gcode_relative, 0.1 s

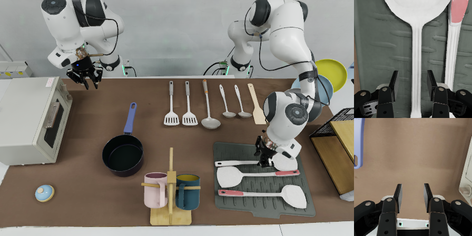R 426 -376 234, -1 0 -100, 8 -100 0, 34. L 690 336 43, -1 0 -100, 100 1 -1, 43. Camera 1056 -53 883, -58 4 -82, 3 100 2

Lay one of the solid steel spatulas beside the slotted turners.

T1 G91 G1 X0.0 Y0.0 Z0.0 A0.0 B0.0 C0.0 S34.0
T2 G91 G1 X-0.3 Y-0.2 Z-1.2 A0.0 B0.0 C0.0 S43.5
